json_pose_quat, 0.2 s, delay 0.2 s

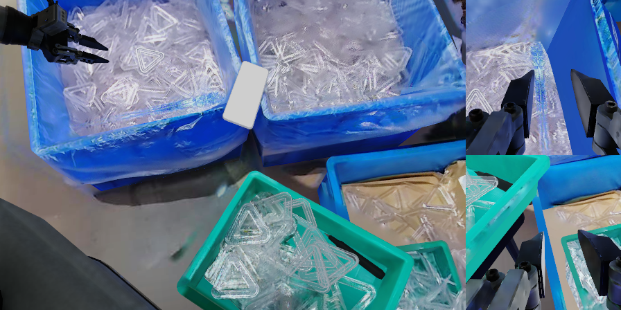R 296 -523 545, 65 45 -62, 57 -82 1, 28. L 407 310 539, 56 -51 -65, -70 -71 -5, 29. Camera 159 -218 1208, 31 23 -92, 59 -80 0
{"right": {"position": [0.296, -0.523, 0.545], "rotation": [0.129, -0.858, -0.272, -0.417], "gripper": 0.028}, "left": {"position": [0.407, 0.310, 0.539], "rotation": [0.136, 0.837, -0.356, 0.393], "gripper": 0.029}}

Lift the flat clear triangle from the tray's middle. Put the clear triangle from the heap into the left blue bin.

{"right": {"position": [0.293, -0.497, 0.551], "rotation": [0.138, -0.855, -0.294, -0.404], "gripper": 0.027}, "left": {"position": [0.400, 0.245, 0.542], "rotation": [0.161, 0.809, -0.436, 0.360]}}
